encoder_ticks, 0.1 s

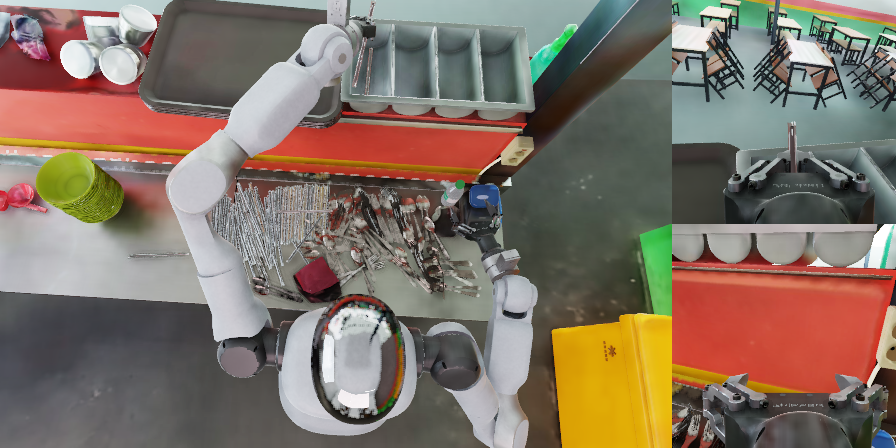R joints -104 57 71 134 41 -33 -23, 425 -339 280, 93 26 -25, 28 -96 3, 102. L joints 119 73 -94 -59 -151 31 -30, 782 -11 580, 82 -31 -49, -25 -95 17, 8. Camera 15 37 1315, 30 1 -95, 5 -100 1
869,2701,2857,3573,2519,1671,1788,102,3407,2881,981,1373,328,2405,1709,8

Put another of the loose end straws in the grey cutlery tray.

869,2701,2857,3573,2519,1671,1788,102,3427,2904,966,1396,342,2408,1694,0
